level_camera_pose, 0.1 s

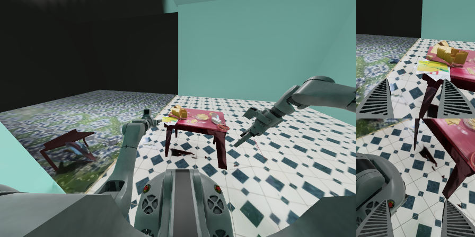R 382 417 507, -31 91 29, 68 0 73, 119. L -205 418 766, 0 39 92, 100 -1 1, 119. Base. Camera 559, 0 46 89, 100 0 0
R595604377469591529568500573119 L449605442500539592600499501119 B500500500

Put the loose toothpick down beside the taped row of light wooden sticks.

B508495510
